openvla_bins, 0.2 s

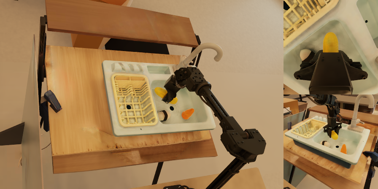R 90 5 959, -37 45 81, 36 -74 57, 31. Camera 780, 40 -45 -80

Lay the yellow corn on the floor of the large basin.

126 129 132 124 131 135 0
